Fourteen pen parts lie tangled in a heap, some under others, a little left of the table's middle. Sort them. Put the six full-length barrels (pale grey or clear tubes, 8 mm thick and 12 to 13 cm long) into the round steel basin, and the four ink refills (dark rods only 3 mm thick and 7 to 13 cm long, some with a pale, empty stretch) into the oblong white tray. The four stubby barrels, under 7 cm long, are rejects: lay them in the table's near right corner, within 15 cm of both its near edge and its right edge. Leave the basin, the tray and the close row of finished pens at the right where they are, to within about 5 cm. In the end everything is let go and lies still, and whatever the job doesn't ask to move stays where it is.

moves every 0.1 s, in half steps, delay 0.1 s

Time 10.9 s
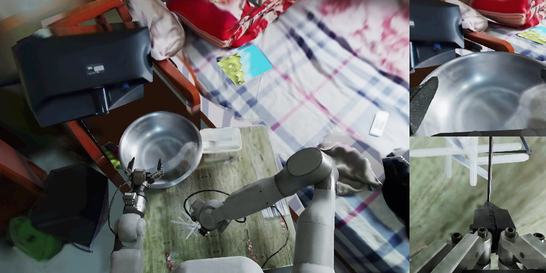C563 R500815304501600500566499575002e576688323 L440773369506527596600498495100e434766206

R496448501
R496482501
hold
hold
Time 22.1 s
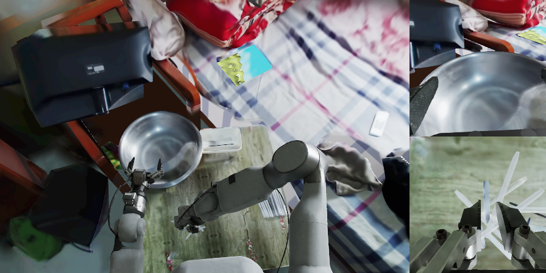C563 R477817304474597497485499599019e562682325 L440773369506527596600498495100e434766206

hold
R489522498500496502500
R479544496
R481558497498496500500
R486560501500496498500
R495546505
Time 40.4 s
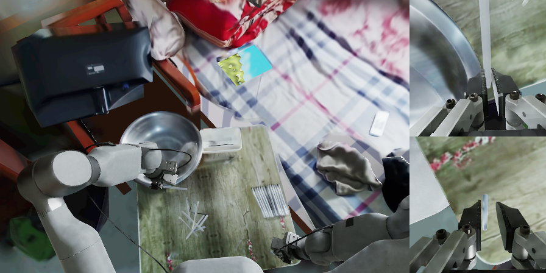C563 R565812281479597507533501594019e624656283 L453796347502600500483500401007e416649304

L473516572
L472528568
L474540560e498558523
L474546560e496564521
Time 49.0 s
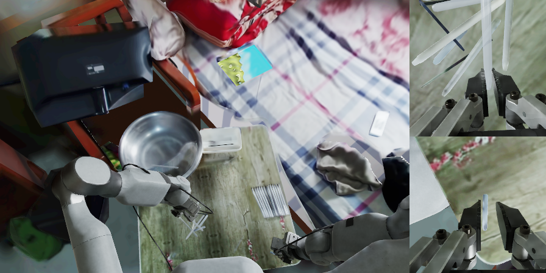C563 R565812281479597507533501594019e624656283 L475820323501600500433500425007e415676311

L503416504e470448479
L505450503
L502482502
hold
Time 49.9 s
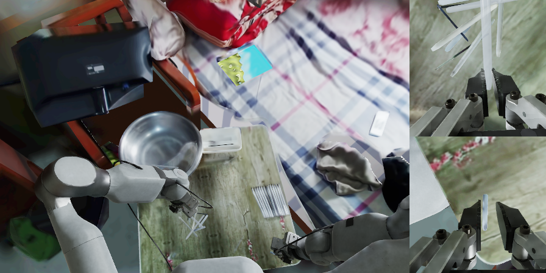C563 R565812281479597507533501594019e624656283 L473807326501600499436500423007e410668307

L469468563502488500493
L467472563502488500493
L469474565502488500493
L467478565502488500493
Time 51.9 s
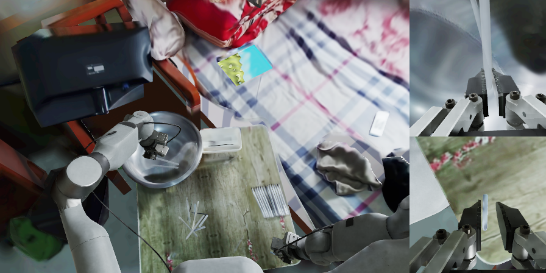C563 R565812281479597507533501594019e624656283 L442814381501600500473501404007e414688310

L490568520502488500493
L492564514502490500493
L498560509500492500493
L501540506
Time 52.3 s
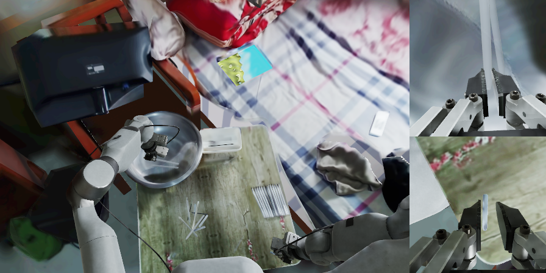C563 R565812281479597507533501594019e624656283 L440825384501600501479501402007e418696311

L503520504
L503506504500500500514
L505502503500500500513e497510496
L506500501500500498510e495508497
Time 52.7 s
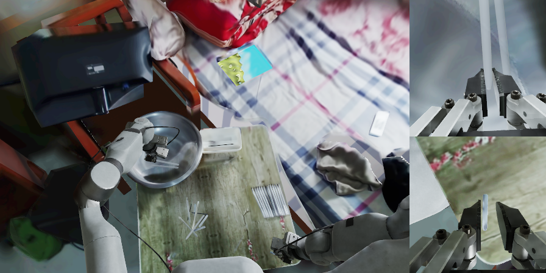C563 R565812281479597507533501594019e624656283 L440828384500600501479501402016e420700312

L504500499
hold
hold
hold
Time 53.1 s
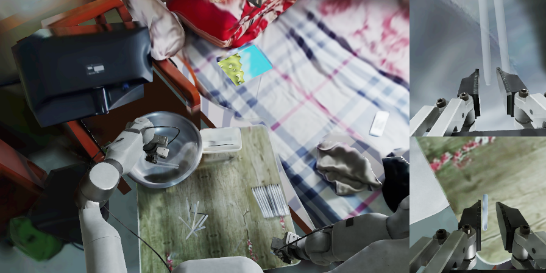C563 R565812281479597507533501594019e624656283 L440827384501600501480501402018e418698311

L502472500
L504442497
L509412494
L516400485
L522396476
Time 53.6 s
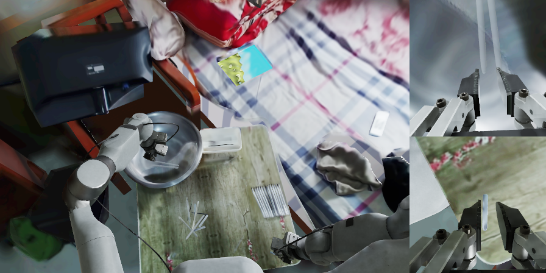C563 R565812281479597507533501594019e624656283 L441811382501600501481501402018e413689309

L525398473
L519438482e470468483
L511478494e486498492
L505502495
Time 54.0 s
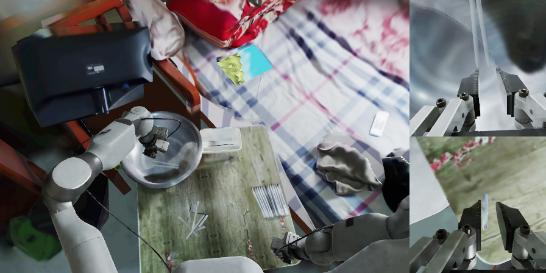C563 R565812281479597507533501594019e624656283 L444800380502600501480502402018e408681307

L501502496
hold
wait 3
L511498473500490500500
L521494449500480500500
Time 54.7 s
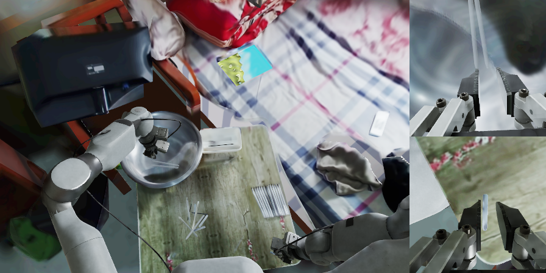C563 R565812281479597507533501594019e624656283 L444801376501600501486501401018e405681306

L535492437500478498500
L537490438500480498500
L537492436500480500500
L535492437500478500500
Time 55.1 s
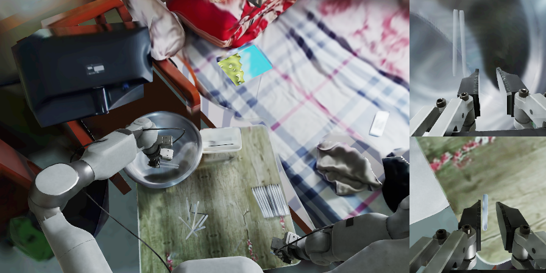C563 R565812281479597507533501594019e624656283 L450800364500600501503501400018e400678302

L537492434500478498500
L535494437500478498500
L533498435500478498500
L515498440501480506500
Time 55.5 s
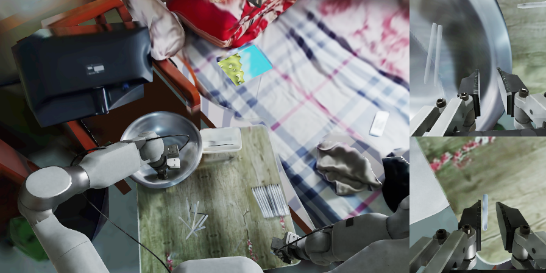C563 R565812281479597507533501594019e624656283 L458799353503600501519501402018e400671301

L514504434501480504500e545426510
L519506436501480504500
L519510436499480504500
L526514434498480500500e522482508
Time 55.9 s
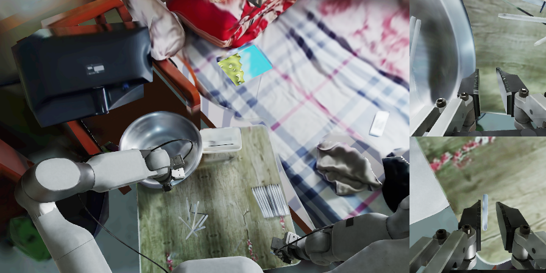C563 R565812281479597507533501594019e624656283 L462801339501600502538501407018e406660303

L527516436500478500500
L523518437500478502500
L528522434498478500500e516504511
L530522433498478498500e532498517
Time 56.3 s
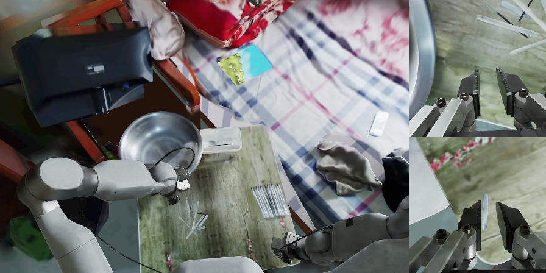C563 R565812281479597507533501594019e624656283 L468804327501600502554501416018e409661304

L523522437500478502500
L523524437500478502500
L528526434498478500500e536510520
L530526433498478498500e539512521
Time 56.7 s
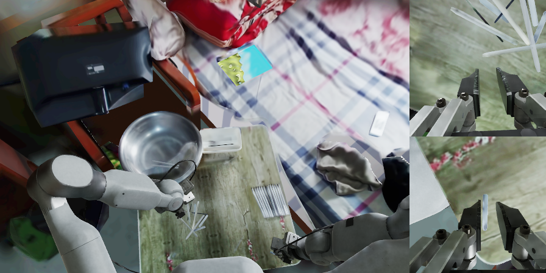C563 R565812281479597507533501594019e624656283 L473809315501600503568501427018e413662307

L511514461498490502500
L510514464498490500500
L514516467500486500500
L518516456498486500500
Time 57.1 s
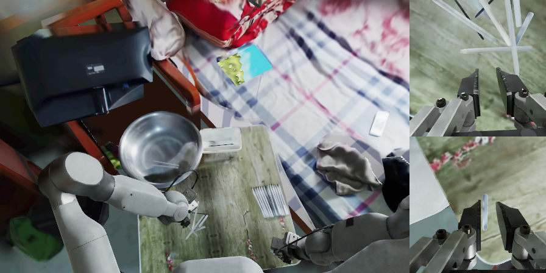C563 R565812281479597507533501594019e624656283 L475812309500600502574501433018e416665309

L511508473498492500500
L510508480500496500500
L509508482500496500500e492526501
L510508476498496500500e490530502
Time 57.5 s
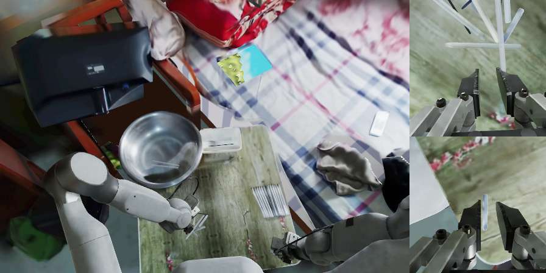C563 R565812281479597507533501594019e624656283 L477813304500600502577502436018e417668310

L507506482
L507506484500496500500
L505506485
L507506484500496500500
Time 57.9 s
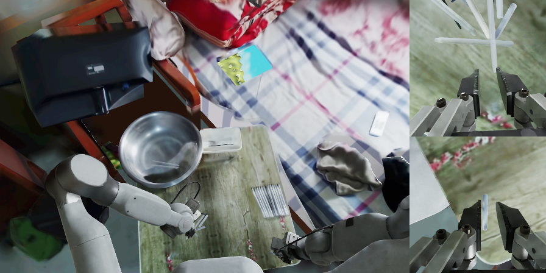C563 R565812281479597507533501594019e624656283 L478815301500600502579501438018e416673311

L506506487e494520499
L504504491e492516499
L501502496
hold
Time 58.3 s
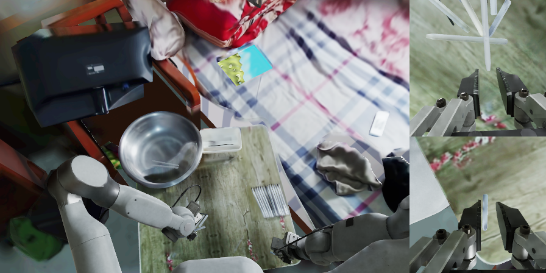C563 R565812281479597507533501594019e624656283 L479815300500600502579501439018e416676311

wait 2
L504524501
L509548504500498500500
L507560505
L505560503500496500500e500566502
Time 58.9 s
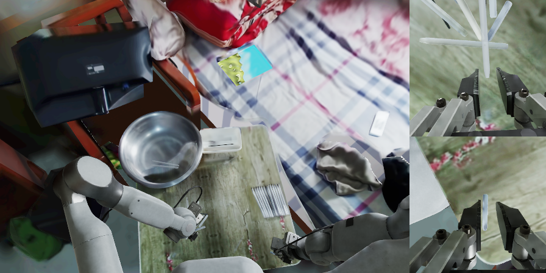C563 R565812281479597507533501594019e624656283 L480824300500600502580501440018e417682312

L502546502e493556497
L500532498
L500518502
L500512502
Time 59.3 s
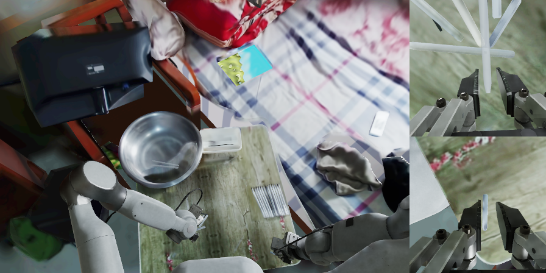C563 R565812281479597507533501594019e624656283 L480829300500600502581501441018e417688312

L500506502500500500481
L500502502500500500481e493510497
L500502502500500500489e493510497
L500502502500500500493
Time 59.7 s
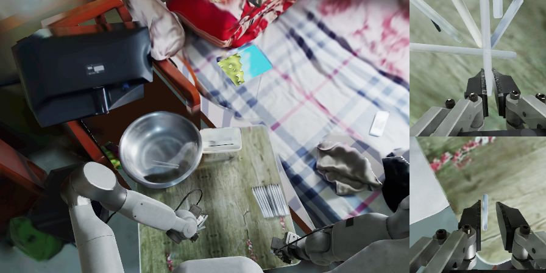C563 R565812281479597507533501594019e624656283 L480830300500600502581501441007e417690312

L500502502500500502493
L498502502500500502493
L498482500
L498464500
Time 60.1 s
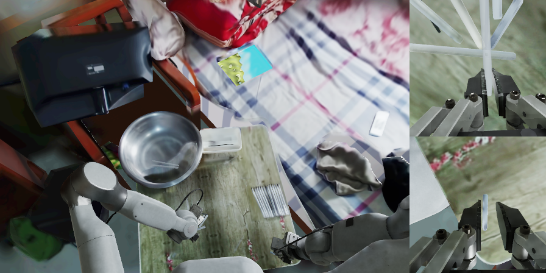C563 R565812281479597507533501594019e624656283 L480829300499600502580502441007e416688311

L500438502
L502424502e465458484
L505416503e462456481
L506416501
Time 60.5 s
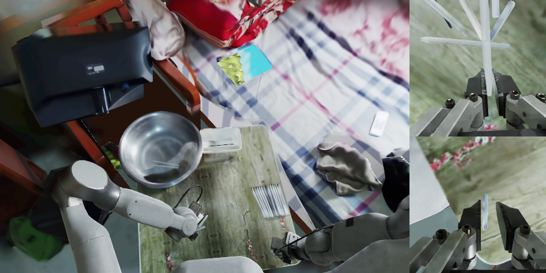C563 R565812281479597507533501594019e624656283 L480816300499600501581502441007e412682310

L505448503
L503480504
hold
hold
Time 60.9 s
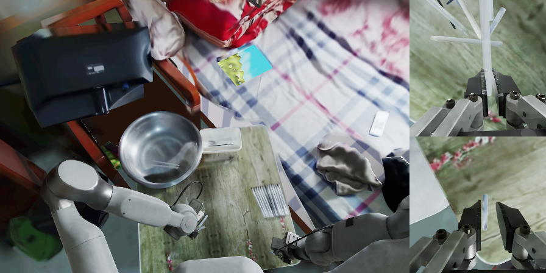C563 R565812281479597507533501594019e624656283 L480809300499600502580502441007e409676308

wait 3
L486492525500502500493
L474486547500506500493
L466482569
L466482567502504500493
L466484567502506500493e496452489
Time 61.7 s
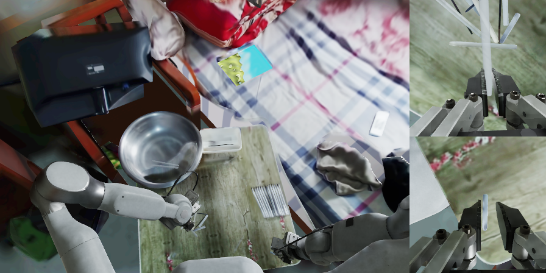C563 R565812281479597507533501594019e624656283 L474806311500600501577500437007e405670305

L464484568e507446493
L460482570502506502493
L462482570502506502493
L464484568502504502493e511460496
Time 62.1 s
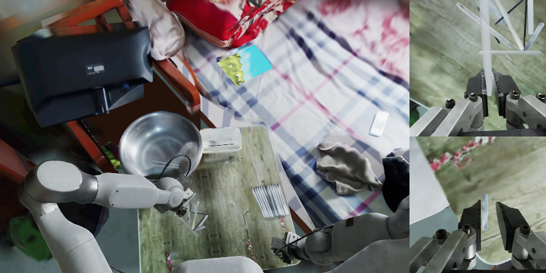C563 R565812281479597507533501594019e624656283 L468802323501600501575500433007e405662303

L466484567502504502493e522454500
L460486570502506502493
L460488568502506502493
L462490568502504502493e521474502
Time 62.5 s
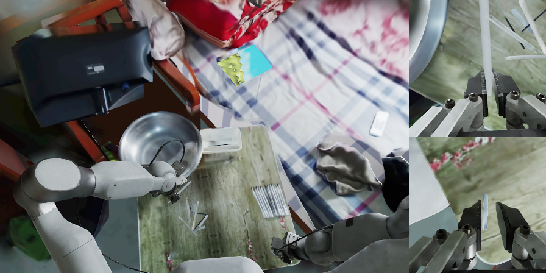C563 R565812281479597507533501594019e624656283 L462800334500600501572501430007e407657302

L464490568500504500493e534470508
L459494573502506502493
L457498573503506504493
L461504566e534494516
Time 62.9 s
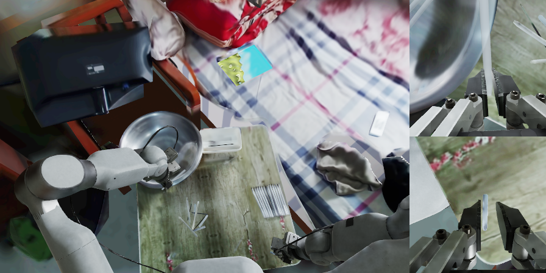C563 R565812281479597507533501594019e624656283 L455798349501600501568500427007e412654304

L463510566500504502493e544494520
L458516569503508504493
L459520566502506502493
L464528560500506500493e539522525
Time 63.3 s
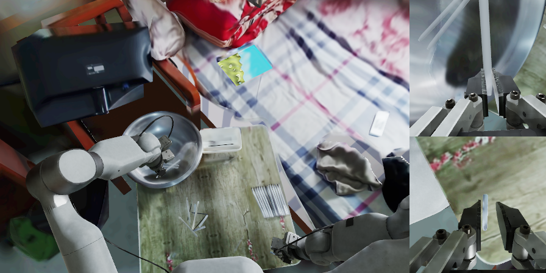C563 R565812281479597507533501594019e624656283 L449800359500600502565501424007e417656307

L465532561e548526528
L460534560501506504493
L462538558501506504493
L468542557500506502493
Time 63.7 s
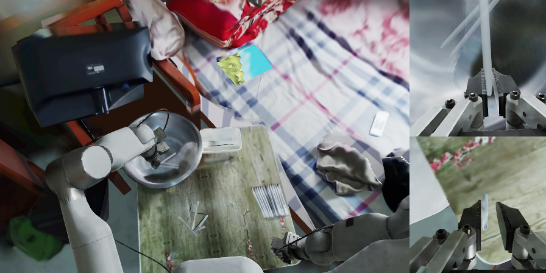C563 R565812281479597507533501594019e624656283 L443807371500600501562501422007e423663311

L469544554500506500493
L467546553500506502493
L469546553502506502493
L473550550502508502493
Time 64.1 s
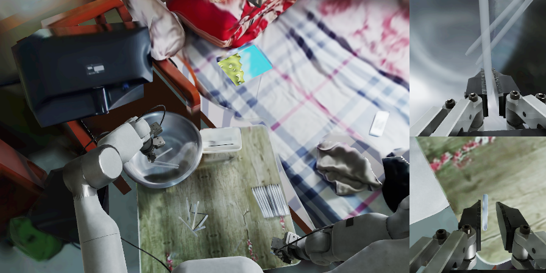C563 R565812281479597507533501594019e624656283 L437816382501600502558501419007e428678315

L472552546500508502493
L480556536
L483556530
L490538514e503560495
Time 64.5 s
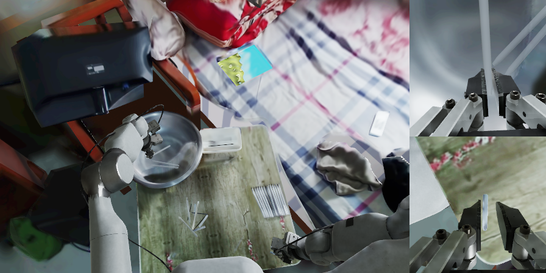C563 R565812281479597507533501594019e624656283 L433825388501600501556501417007e431690316

L495520505e495532495
L505506503502500498514
L502504500500502500513
L500504498500502500510
